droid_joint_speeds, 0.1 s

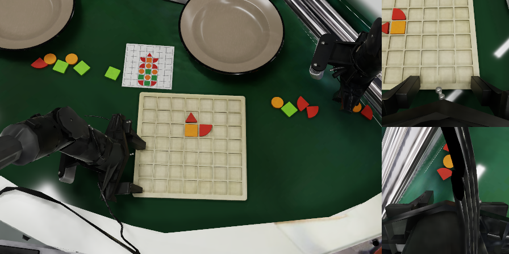R joints 0 122 -94 0 62 -77, 443 -295 68, 12 -3 -99, -97 21 -12, 38. L joints -23 98 -38 -57 33 -71, 229 89 21, 7 -51 -86, -100 -10 -3, 76. Camera -7 -1 865, 37 0 -93, 12 -99 5

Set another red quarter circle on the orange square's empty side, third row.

[-0.07, 0.02, -0.03, 0.02, 0.03, -0.80, 0.54, 0.00, 0.00, 0.00, 0.00, 0.00, 0.00, 0.09]
